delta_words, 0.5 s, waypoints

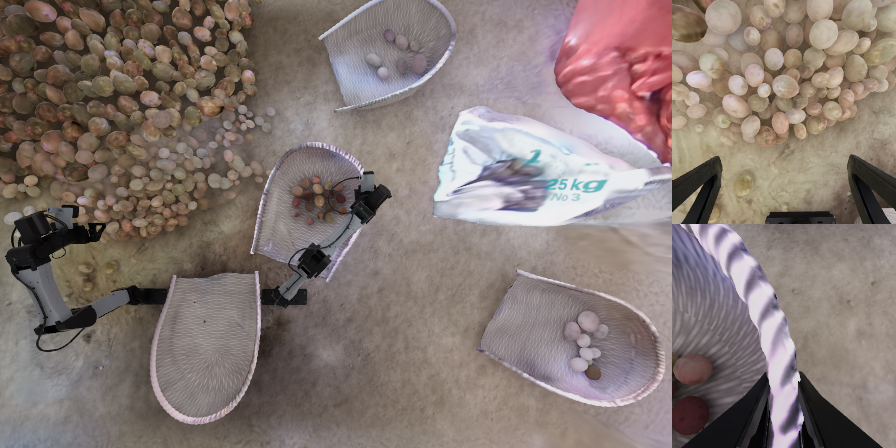R 125 1314 321, 2 71 70, 99 -10 7, 21. L -893 1121 124, 1 89 46, 100 0 -1, 98. Camera 1433, 0 99 12, 100 0 0

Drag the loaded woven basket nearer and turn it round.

R left 85 up 27 away 14 tipaway 5 ccw 13 tipleft 4 close 21 L right 10 down 2 away 2 tipright 1 close 38
